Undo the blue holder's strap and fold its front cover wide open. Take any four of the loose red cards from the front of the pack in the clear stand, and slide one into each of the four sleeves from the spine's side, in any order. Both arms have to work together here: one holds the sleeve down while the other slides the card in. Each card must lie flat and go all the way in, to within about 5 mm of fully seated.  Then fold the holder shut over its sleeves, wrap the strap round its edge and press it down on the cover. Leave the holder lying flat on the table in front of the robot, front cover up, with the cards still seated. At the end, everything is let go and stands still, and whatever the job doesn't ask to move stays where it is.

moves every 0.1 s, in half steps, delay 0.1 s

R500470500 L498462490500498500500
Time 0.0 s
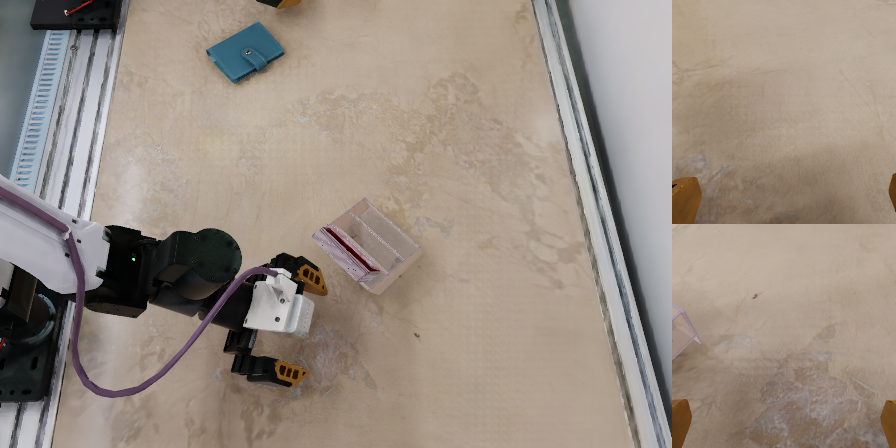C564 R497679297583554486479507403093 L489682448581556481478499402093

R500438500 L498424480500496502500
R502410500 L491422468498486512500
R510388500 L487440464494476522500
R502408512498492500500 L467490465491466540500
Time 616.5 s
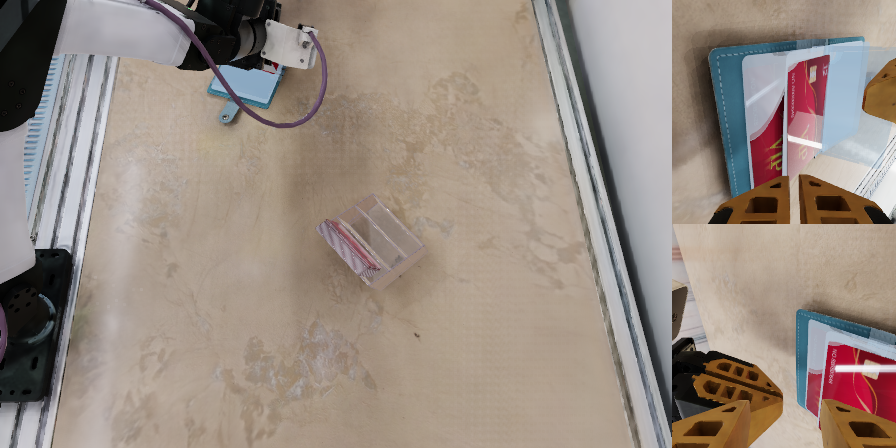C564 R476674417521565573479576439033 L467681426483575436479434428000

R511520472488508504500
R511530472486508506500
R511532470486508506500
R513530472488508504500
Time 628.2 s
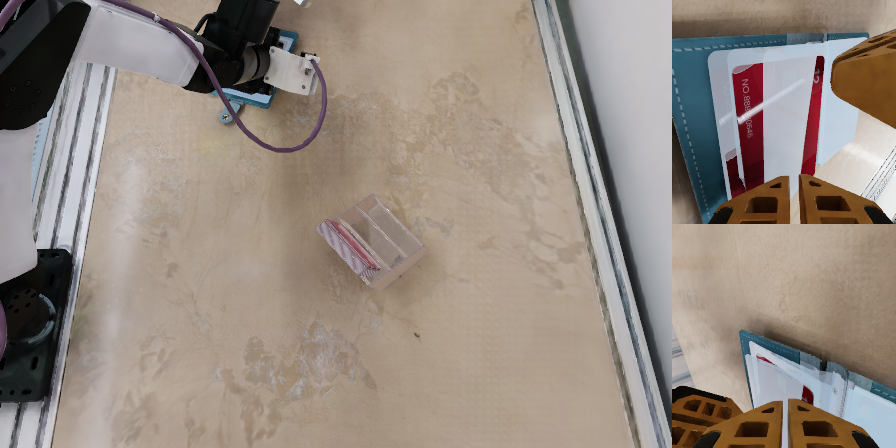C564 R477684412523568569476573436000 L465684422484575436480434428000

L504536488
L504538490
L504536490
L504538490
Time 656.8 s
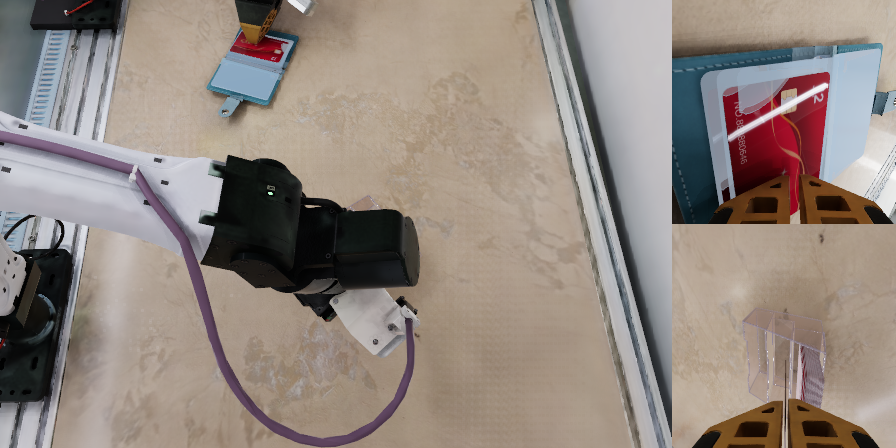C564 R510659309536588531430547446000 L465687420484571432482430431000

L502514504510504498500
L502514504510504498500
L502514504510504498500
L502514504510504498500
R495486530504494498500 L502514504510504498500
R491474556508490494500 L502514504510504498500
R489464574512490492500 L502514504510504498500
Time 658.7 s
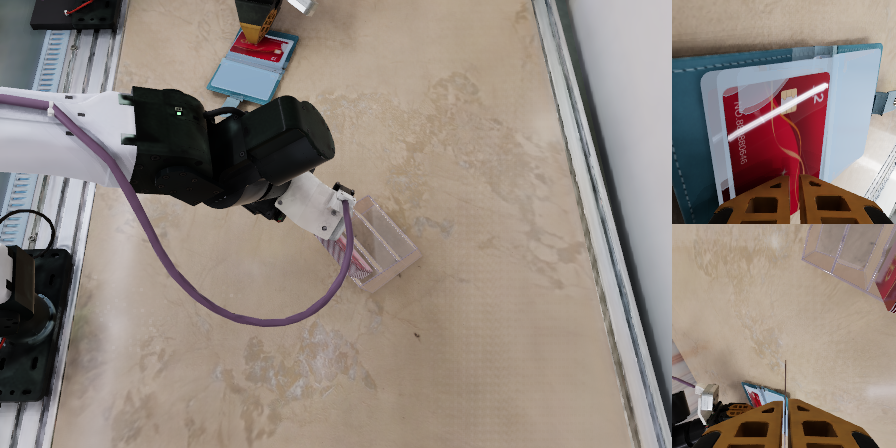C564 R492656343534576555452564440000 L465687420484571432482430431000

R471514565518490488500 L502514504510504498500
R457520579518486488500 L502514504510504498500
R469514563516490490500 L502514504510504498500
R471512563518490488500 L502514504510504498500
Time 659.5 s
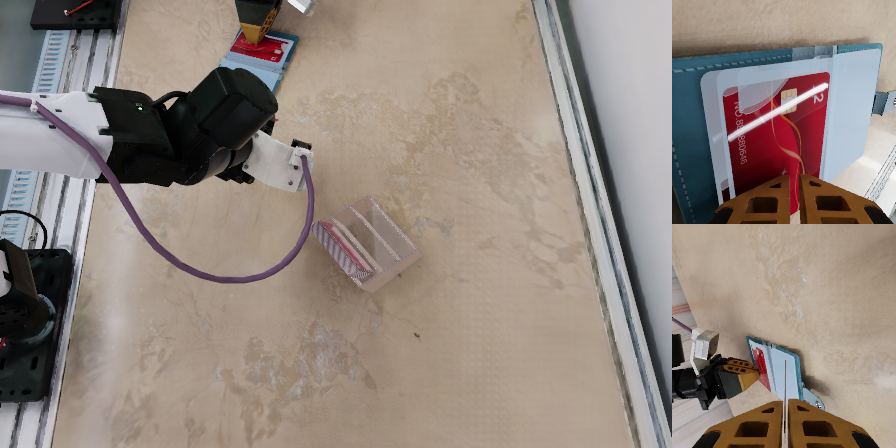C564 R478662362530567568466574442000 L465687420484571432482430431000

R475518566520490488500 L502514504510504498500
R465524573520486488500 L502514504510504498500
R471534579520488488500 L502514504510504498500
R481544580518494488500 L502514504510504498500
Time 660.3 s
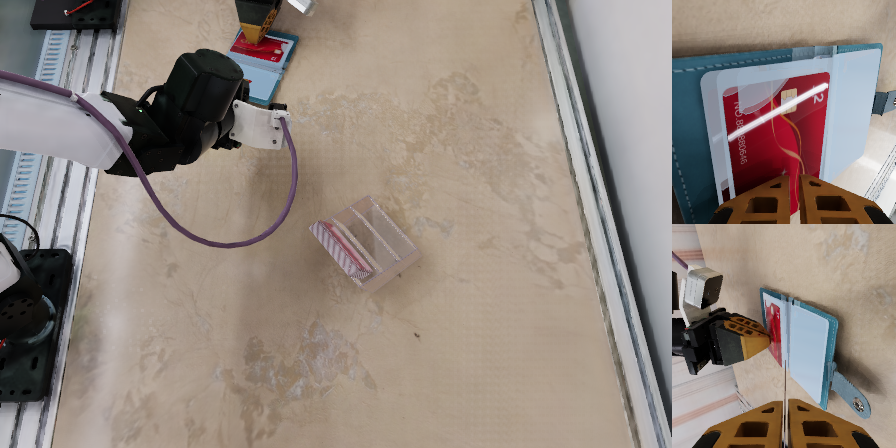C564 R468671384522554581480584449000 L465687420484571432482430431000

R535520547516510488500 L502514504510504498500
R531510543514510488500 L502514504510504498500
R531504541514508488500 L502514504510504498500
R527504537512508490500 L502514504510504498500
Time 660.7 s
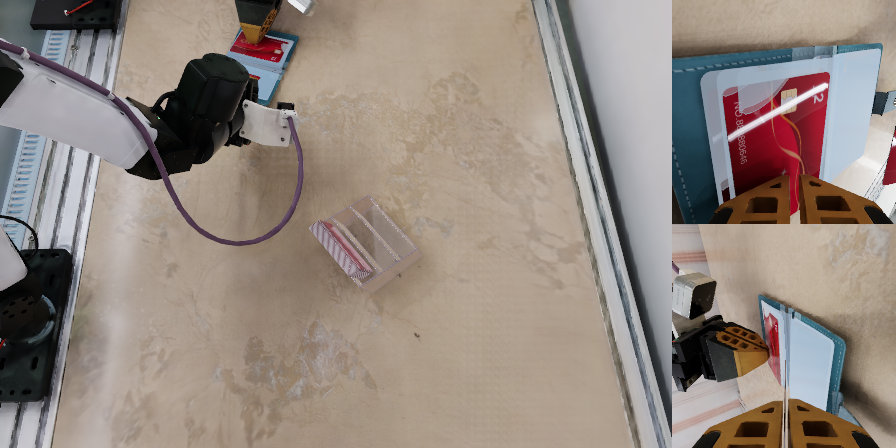C564 R471676389524551583481586453000 L465687420484571432482430431000

R523508530510508492500 L502514504510504498500
R520512526508508494500 L502514504510504498500
R518514526508508494500 L502514504510504498500
R518512522506508494500 L502514504510504498500
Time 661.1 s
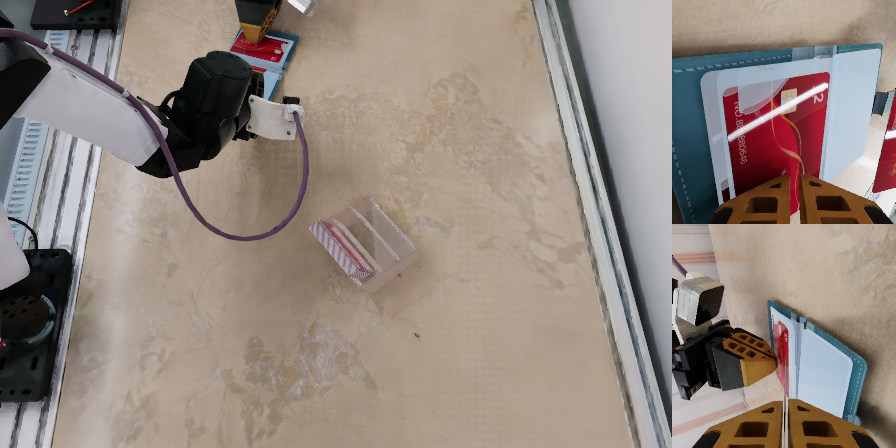C564 R472676393524547585483588456000 L465687420484571432482430431000

R516510516506508496500 L502514504510504498500
R514506512504508496500 L502514504510504498500
R510508508502506496500 L502514504510504498500
R504512506 L502514504510504498500
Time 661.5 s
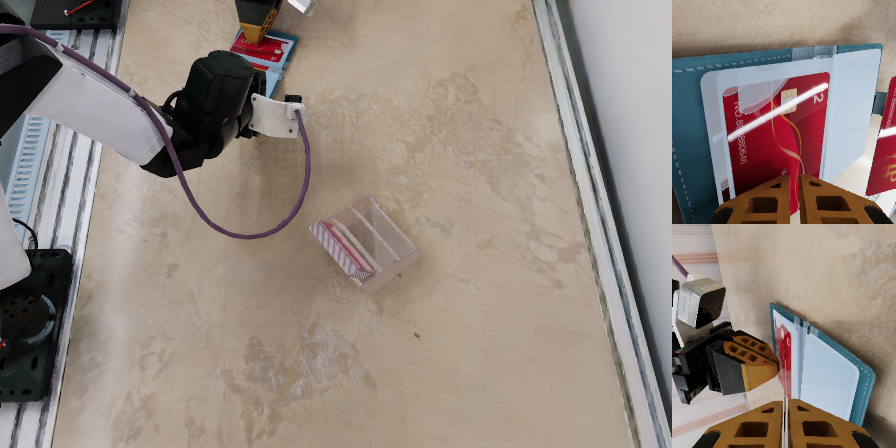C564 R473677394525546585483589457000 L465687420484571432482430431000

R504512506 L502514504510504498500
R504512504 L502514504510504498500
R504512506 L502514504510504498500
R504514504 L502514504510504498500
R504512504502506498500 L502514504510504498500
R504512504502506498500 L502514504510504498500
R504512506 L502514504510504498500
R504512506 L502514504510504498500
R504512504 L502514504510504498500
R504512506502506498500 L502514504510504498500
R504512506502506498500 L502514504510504498500
R504512504 L502514504510504498500
R504512504502506498500 L502514504510504498500
R504514504 L502514504510504498500
R504512504502506498500 L502514504510504498500
R504512504502506498500 L502514504510504498500
R504514504 L502514504510504498500
R504512504 L502514504510504498500
R504512504 L502514504510504498500
R504514504 L502514504510504498500
R504512506 L502514504510504498500
R504512504502506498500 L502514504510504498500
R504514504 L502514504510504498500
R504512504 L502514504510504498500
R504512504 L502514504510504498500
R504516512500502498500 L502514504510504498500
R504520520500500498500 L502514504510504498500
R504520520 L502514504510504498500
R504526520500498500500 L502514504510504498500
R502528518 L502514504510504498500
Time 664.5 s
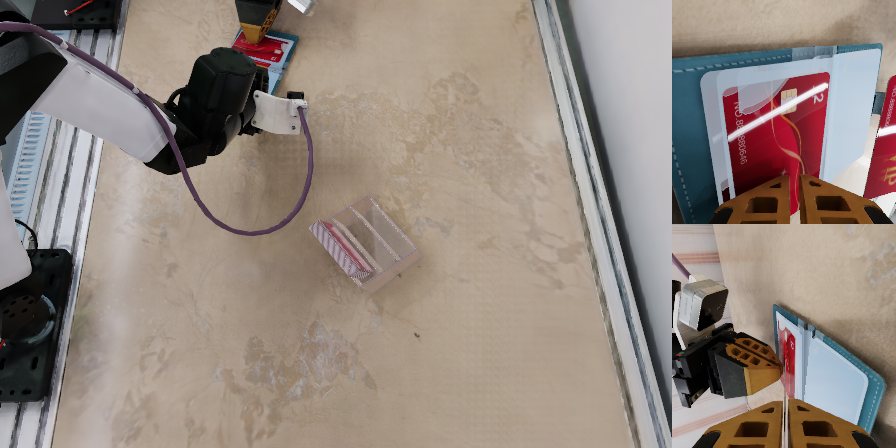C564 R474677395525546585484589457000 L465687420484571432482430431000

R502526516 L502514504510504498500
R502524518500498500500 L502514504510504498500
R502522522 L502514504510504498500
R500520522 L502514504510504498500
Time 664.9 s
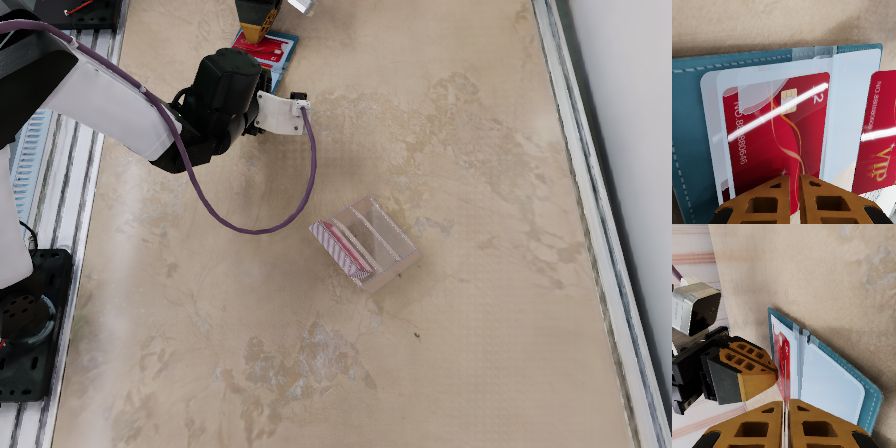C564 R475678397524546585483588456000 L465687420484571432482430431000

R496522516 L502514504510504498500
R494522510 L502514504510504498500
R498518508 L502514504510504498500
R502514506500502498500 L502514504510504498500
R502514506 L502514504510504498500
R500516506 L502514504510504498500
R500516506 L502514504510504498500
R500516506 L502514504510504498500
R500516506 L502514504510504498500
R500516506 L502514504510504498500
R500514506 L502514504510504498500
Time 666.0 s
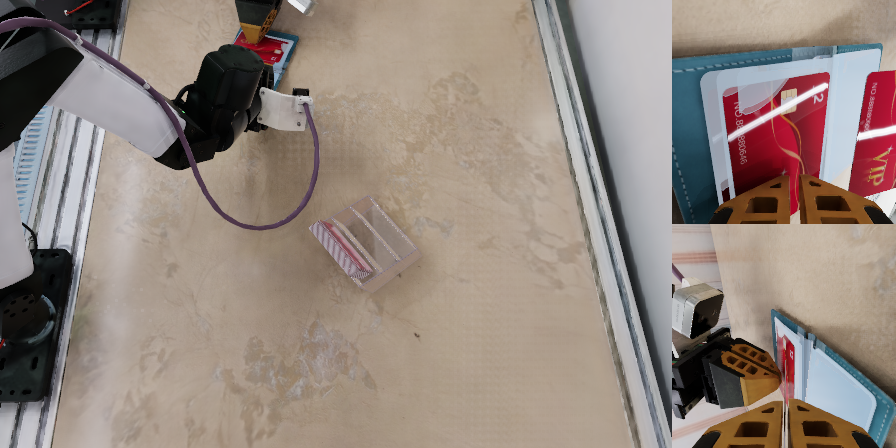C564 R475678398524546585484589457000 L465687420484571432482430431000

R502510504 L502514504510504498500
R504502502 L502514504510504498500
R506498502 L502514504510504498500
R506500500 L502514504510504498500
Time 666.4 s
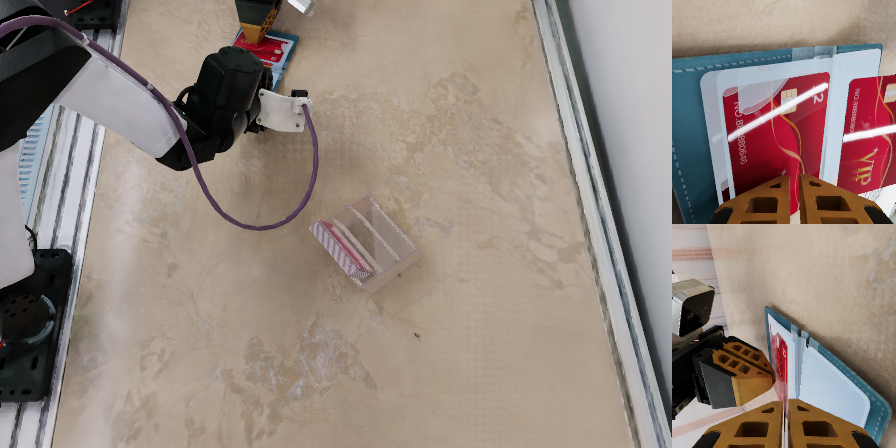C564 R474680399523547586484588456000 L465687420484571432482430431000

R504500500 L502514504510504498500
R504502500 L502514504510504498500
R504502500 L502514504510504498500
R504502500 L502514504510504498500
R504502500 L502514504510504498500
R504502500 L502514504510504498500
R504502500 L502514504510504498500
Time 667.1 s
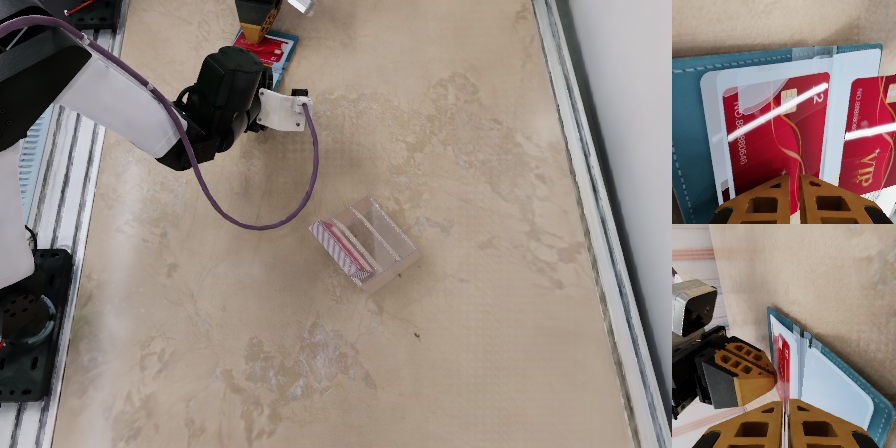C564 R474680399523546586484589457000 L465687420484571432482430431000

R504502500 L502514504510504498500
R504502498 L502514504510504498500
R504502498 L502514504510504498500
R504502498 L502514504510504498500
R504502500 L502514504510504498500
R504502500 L502514504510504498500
R502502498 L502514504510504498500
R508504502502500498500 L502514504510504498500
R514504504504500496500 L502514504510504498500
R512510502 L502514504510504498500
R508508500502500498500 L502514504510504498500
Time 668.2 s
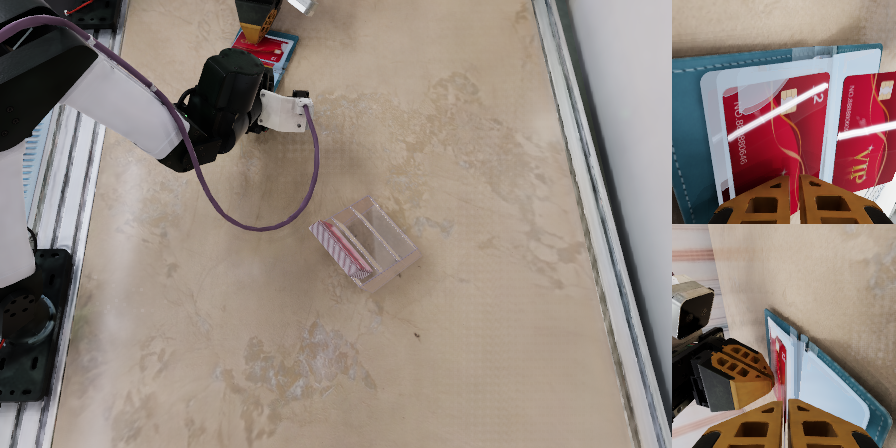C564 R475681399523546586485589457000 L465687420484571432482430431000

R506508500 L502514504510504498500
R504506498 L502514504510504498500
R504506496 L502514504510504498500
R504506496 L502514504510504498500
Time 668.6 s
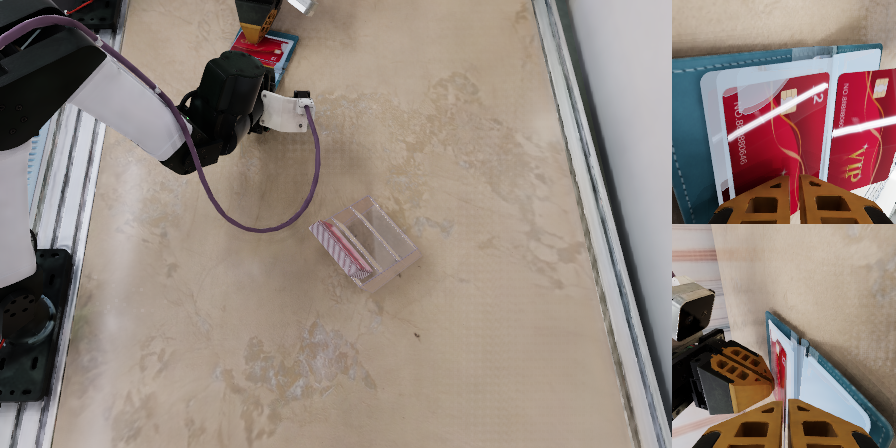C564 R475681400524544586486590458000 L465687420484571432482430431000

R504506494498502502500 L502514504510504498500
R504506494 L502514504510504498500
R504508494 L502514504510504498500
R504508494 L502514504510504498500
R504508494 L502514504510504498500
R504506494 L502514504510504498500
R504506494 L502514504510504498500
R502508496 L502514504510504498500
R502508496 L502514504510504498500
R502506496 L502514504510504498500
R502506496 L502514504510504498500
R502506496 L502514504510504498500
R502506496 L502514504510504498500
R502506494 L502514504510504498500
R502506496 L502514504510504498500
R500508496 L502514504510504498500
R500506498 L502514504510504498500
R500506498 L502514504510504498500
R500506496 L502514504510504498500
R500506496 L502514504510504498500
R500506496 L502514504510504498500
R500506498 L502514504510504498500
R500506498 L502514504510504498500
R500506498 L502514504510504498500
R500506496 L502514504510504498500
R500506498 L502514504510504498500
R498502494 L502514504510504498500
R496498490500498500500 L502514504510504498500
R496498490 L502514504510504498500
R496500490 L502514504510504498500
R498504490498500500500 L502514504510504498500
R500508490496502502500 L502514504510504498500
R498508490 L502514504510504498500
R498508492 L502514504510504498500
R498508492 L502514504510504498500
R498508492 L502514504510504498500
R498506492 L502514504510504498500
R498506492 L502514504510504498500
R498506492 L502514504510504498500
R498508492 L502514504510504498500
R498508492 L502514504510504498500
R498506492 L502514504510504498500
R498506492 L502514504510504498500
R498506492 L502514504510504498500
R498506492 L502514504510504498500
R498506492 L502514504510504498500
R498508492 L502514504510504498500
R496508492 L502514504510504498500
R496506492 L502514504510504498500
R498506492 L502514504510504498500
R496506492 L502514504510504498500
R496506492 L502514504510504498500
R498506492 L502514504510504498500
R496506492 L502514504510504498500
R496506492 L502514504510504498500
R496506492 L502514504510504498500
R496506492 L502514504510504498500
R496506492 L502514504510504498500
R494504490 L502514504510504498500
R494504492 L502514504510504498500
R494504492 L502514504510504498500
R494502494 L502514504510504498500
R494502496 L502514504510504498500
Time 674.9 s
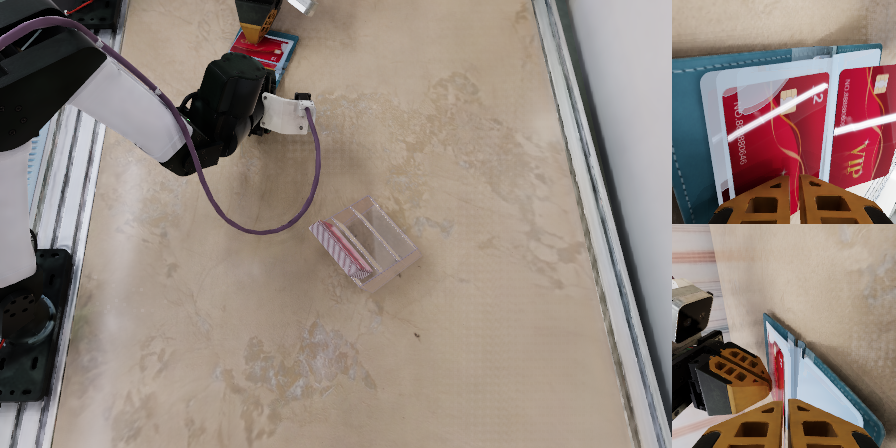C564 R476682399524545586486589458000 L465687420484571432482430431000

R494502496 L502514504510504498500
R494502496 L502514504510504498500
R494502496 L502514504510504498500
R494502496 L502514504510504498500
R494502496 L502514504510504498500
R498496500 L502514504510504498500
R506480508506500494500 L502514504510504498500
R506478510506500494500 L502514504510504498500
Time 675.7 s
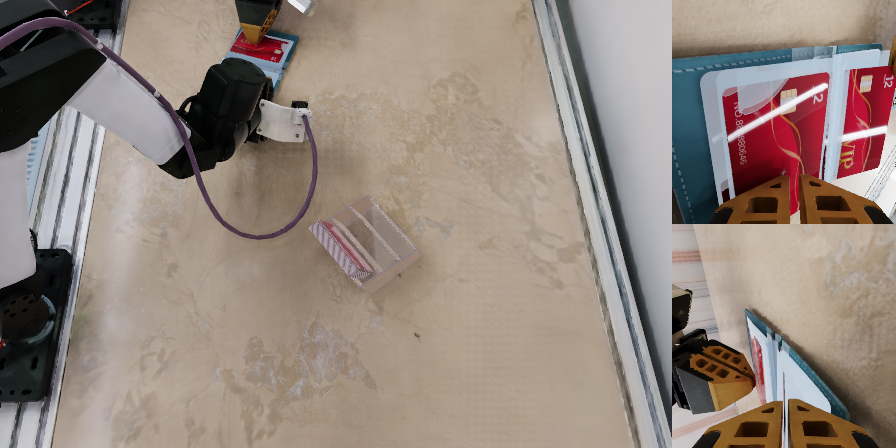C564 R474684397523549584482587454000 L465687420484571432482430431000

R506478510506500494500 L502514504510504498500
R506478510506500494500 L502514504510504498500
R506478510506500494500 L502514504510504498500
R506478510506500494500 L502514504510504498500
R506480508506500494500 L502514504510504498500
R506480508506500494500 L502514504510504498500
R506480508506500494500 L502514504510504498500
R506482508506500494500 L502514504510504498500
R506482508506500494500 L502514504510504498500
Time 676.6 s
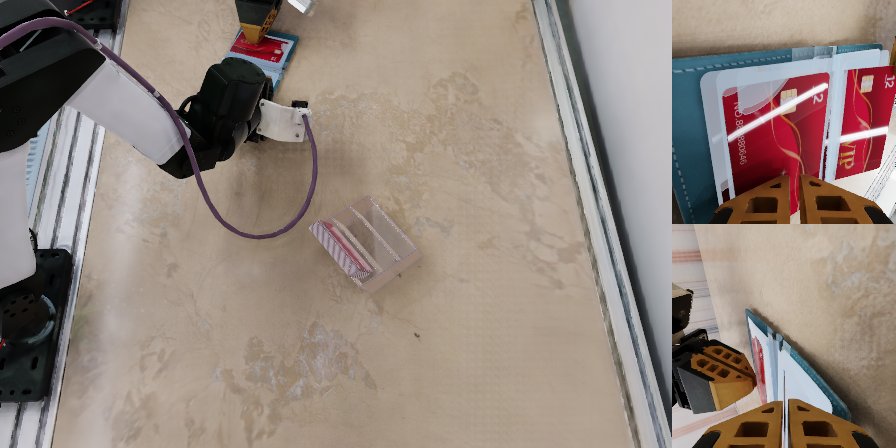C564 R474684397523548584482587455000 L465687420484571432482430431000

R506482508506500494500 L502514504510504498500
R506482508506500494500 L502514504510504498500
R506482508506500494500 L502514504510504498500
R506484508506500494500 L502514504510504498500
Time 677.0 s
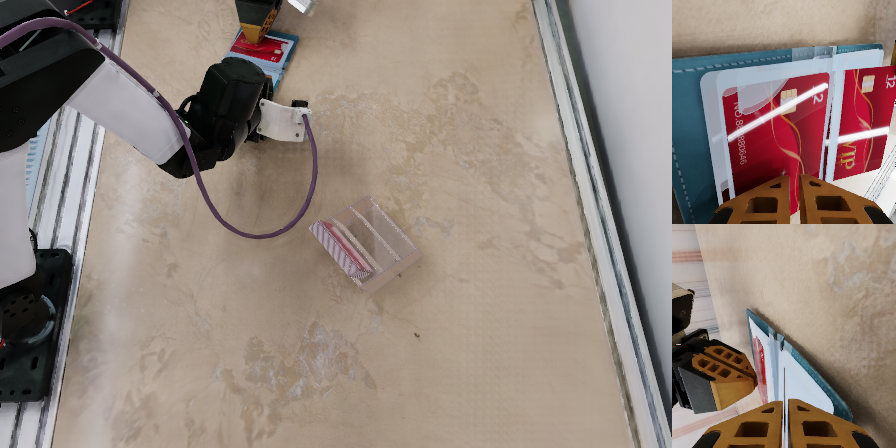C564 R474684397523548585483587455000 L465687420484571432482430431000

R506484508506500496500 L502514504510504498500
R504488506 L502514504510504498500
R504490506 L502514504510504498500
R504492506 L502514504510504498500
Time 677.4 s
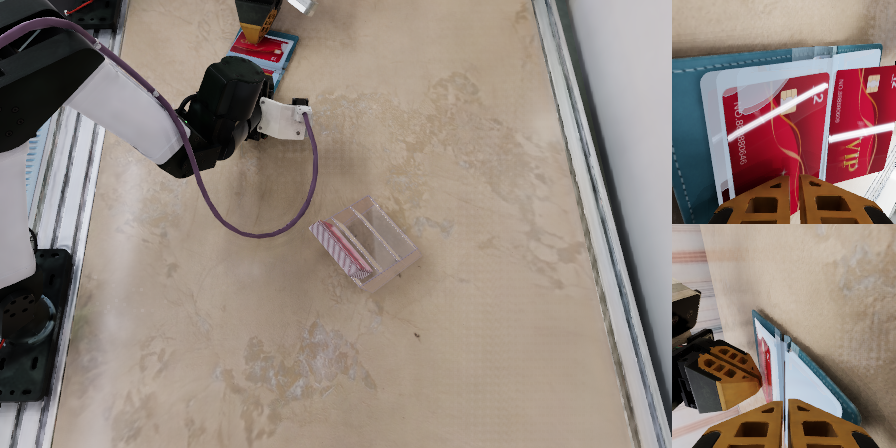C564 R475683397523547585484588456000 L465687420484571432482430431000

R502484504 L502514504510504498500
R502478502 L502514506510504498500
R504476506 L502514504510504498500
R504482508 L502514504510504498500
R504500508498502504500 L502514504510504498500
R504510510496502506500 L502514504510504498500
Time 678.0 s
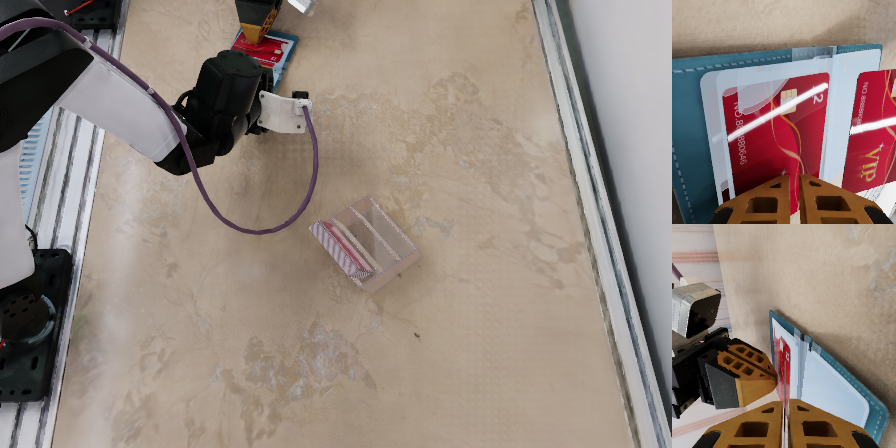C564 R475679398525545586486589458000 L465687420484571432482430431000

R506514510496502506500 L502514504510504498500
R508512510498502506500 L502514504510504498500
R506512510498502506500 L502514506510504498500
R502510510498500504500 L502514506510504498500
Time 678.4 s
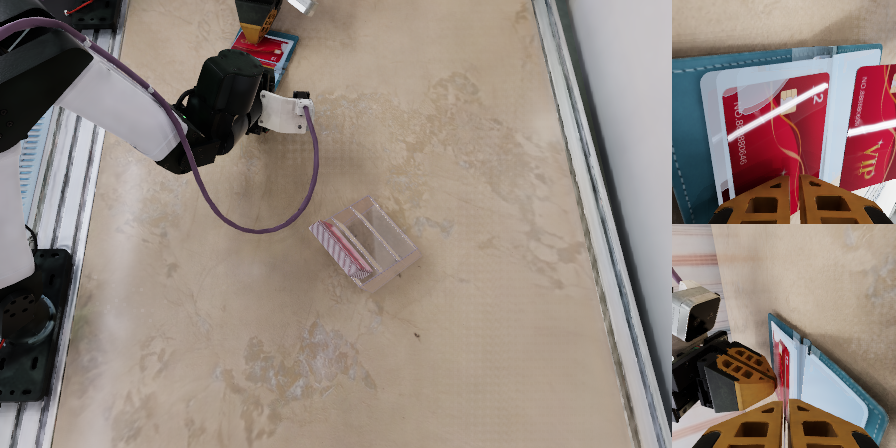C564 R476679398525545586485589457000 L465687420484571432482430431000

R502506508500498504500 L502514504510504498500
R500506510 L502514504510504498500
R500506510 L502514504510504498500
R500506510 L502514504510504498500
R500506510 L502514506510504498500
R500506510 L502514506510504498500
R500506508 L502514504510504498500
R498510506 L502514504510504498500
R496516502 L502514504510504498500
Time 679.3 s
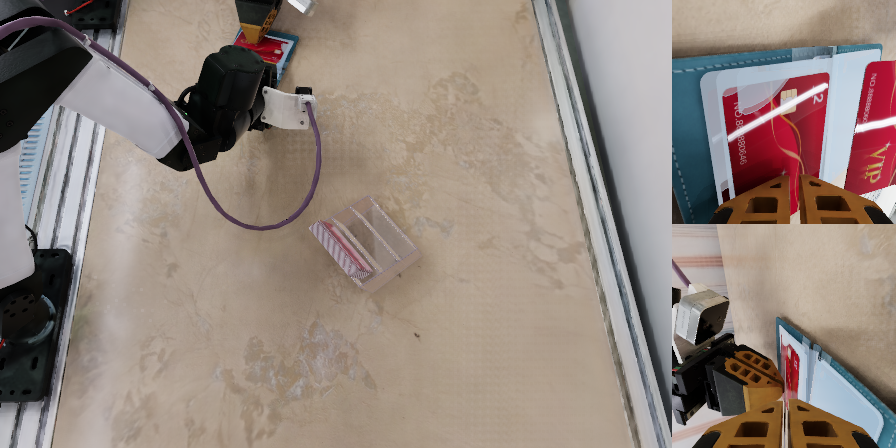C564 R477678399526544586487590458000 L465687420484571432482430431000

R494518500496500506500 L502514506510504498500
R494518500 L502514504510504498500
R494518500 L502514504510504498500
R494516500 L502514506510504498500
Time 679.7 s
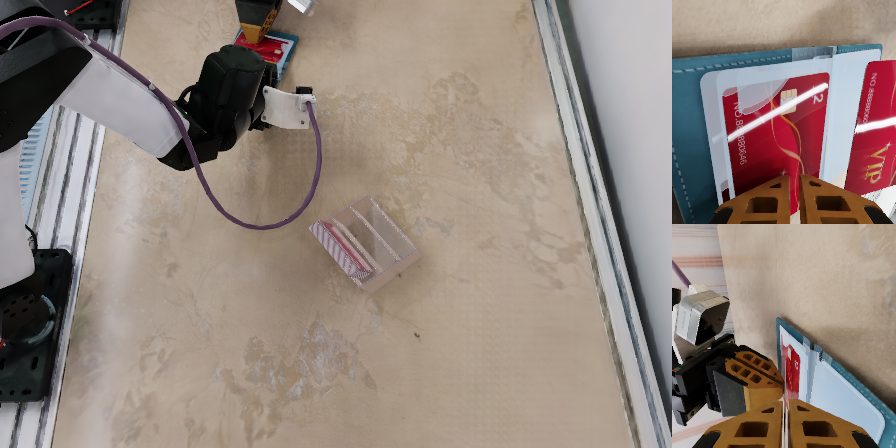C564 R477678399526544586486590458000 L465687420484571432482430431000

R494516500 L502514504510504498500
R494516502 L502514504510504498500
R494514502 L502514504510504498500
R494514502 L502514504510504498500
R494514502 L502514506510504498500
R496514502 L502514504510504498500
R496514500 L502514504510504498500
R496514500 L502514506510504498500
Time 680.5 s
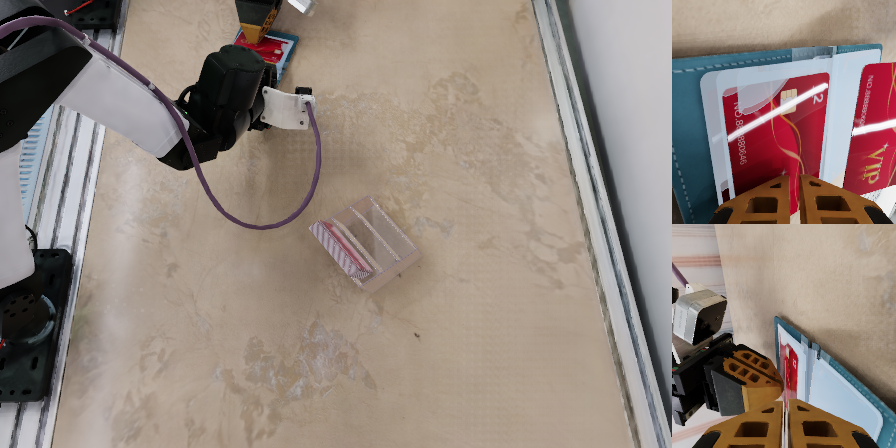C564 R477678399526545586486589458000 L465687420484571432482430431000

R496512500 L502514506510504498500
R496512500 L502514504510504498500
R496512500 L502514504510504498500
R496512500 L502514504510504498500
R496512500 L502514506510504498500
R496510500 L502514506510504498500
R498506500 L502514504510504498500
L502514504510504498500
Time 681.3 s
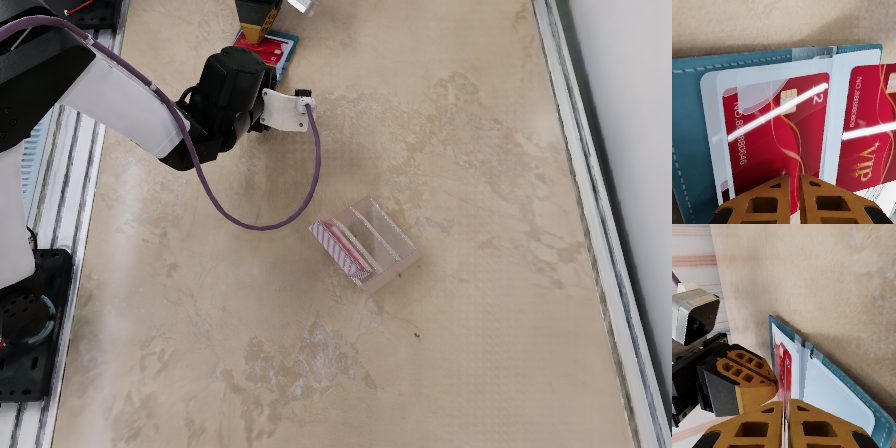C564 R476680399525546585485589457000 L465687420484571432482430431000

L502514506510504498500
L502514506510504498500
R498504498 L502514504510504498500
R496508496 L502514504510504498500
R496510496 L502514506510504498500
R494510494498500502500 L502514506510504498500
R494508494 L502514504510504498500
R494504494 L502514504510504498500
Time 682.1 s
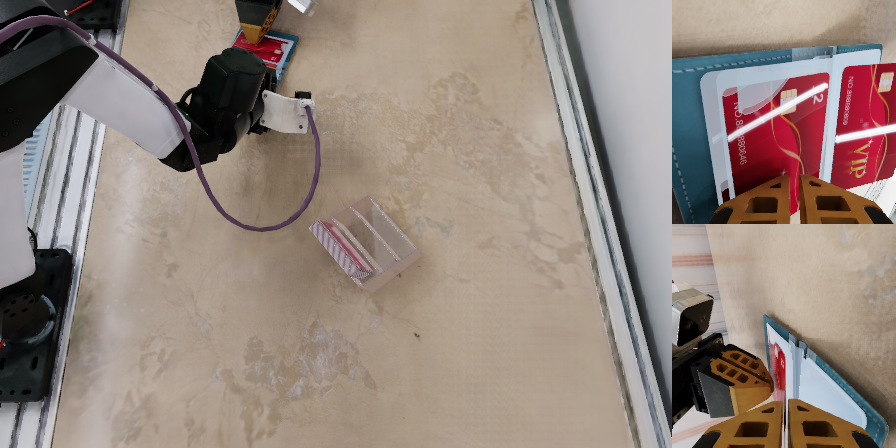C564 R476681399525546585484589456000 L465687420484571432482430431000

R494504494 L502514504510504498500
R494504494 L502514504510504498500
R494504494 L502514506510504498500
R494504494 L502514504510504498500
R494504494 L502514504510504498500
R494504496 L502514506510504498500
R496504496 L502514506510504498500
L502514504510504498500
L502514504510504498500
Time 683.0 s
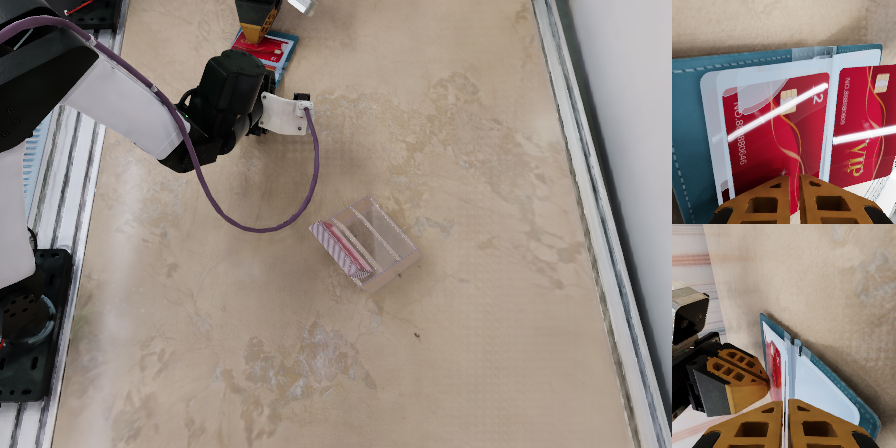C564 R475682398524547585483588456000 L466687420484571432482430431000

L502514506510504498500
R498504498 L502514506510504498500
R498508498 L502514504510504498500
R500512498498500502500 L502514504510504498500
R500514500 L502514504510504498500
R502512500 L502514506510504498500
R502512502 L502514506510504498500
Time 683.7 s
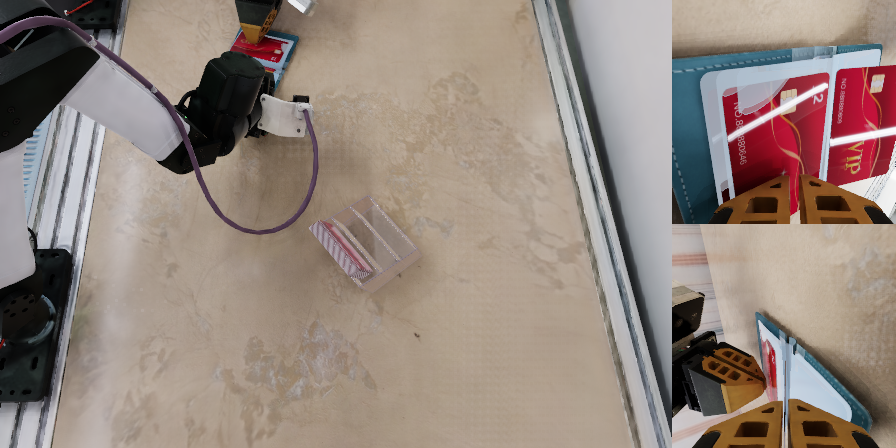C564 R475682398524548584483588455000 L466687420484571432482430431000

R502508502 L502514504510504498500
R502506502 L502514504510504498500
R502504502 L502514506510504498500
R502504502 L502514506510504498500
L502514504510504498500
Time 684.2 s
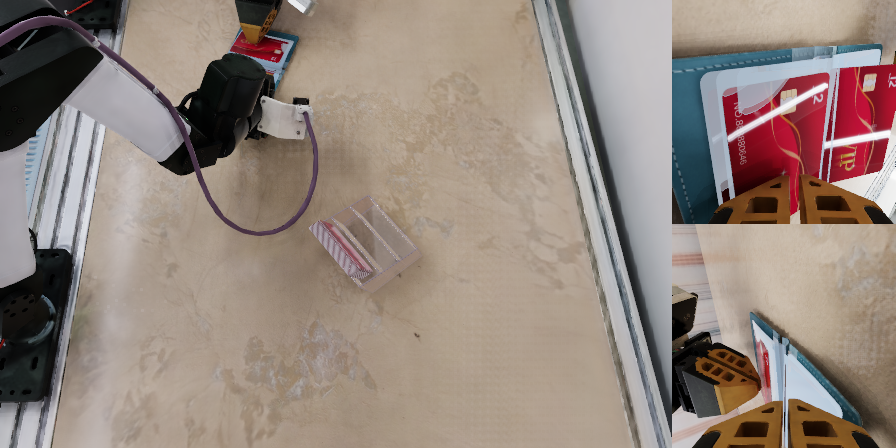C564 R475684398524549584482587455000 L466687420484571432482430431000

R504498502 L502514504510504498500
R504496502 L502514504510504498500
R504496502 L502514506510504498500
R504496502 L502514506510504498500
R504496502 L502514504510504498500
R504496502 L502514504510504498500
R504496502 L502514504510504498500
R504496502 L502514506510504498500
R502496502 L502514506510504498500
R502496502 L502514504510504498500
